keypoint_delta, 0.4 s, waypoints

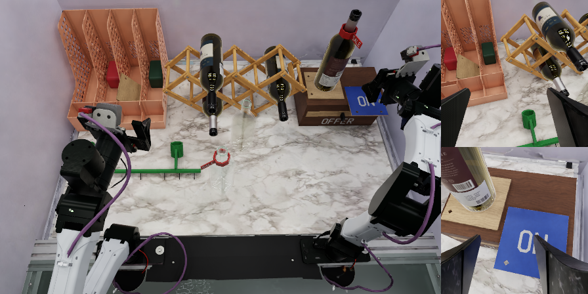R 463 692 602, -23 33 92, 97 7 21, 59. L -217 601 418, 19 0 98, 98 0 -19, 86. Camera 941, 0 87 49, 100 0 0

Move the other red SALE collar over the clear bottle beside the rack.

R466442499458452484470443518 L500500500504500499496500501
